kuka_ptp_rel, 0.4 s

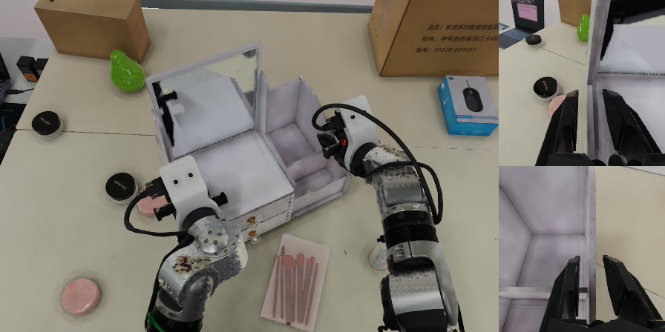R joints -67 -22 11 59 16 26 29, 481 -101 86, 75 43 -51, 49 -87 -1, 22. L joints -32 -2 -10 -22 -33 54 74, 356 139 125, 80 47 -38, 51 -86 0, 23. Camera 64 12 668, 51 3 -86, 6 -100 0

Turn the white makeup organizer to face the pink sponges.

R: PTP_REL {A1 0.00, A2 0.04, A3 0.07, A4 -0.06, A5 0.11, A6 0.02, A7 -0.14}
R: GRIP(14.0)
L: PTP_REL {A1 -1.22, A2 -1.01, A3 2.16, A4 -0.49, A5 -1.57, A6 3.07, A7 0.95}
L: GRIP(14.4)
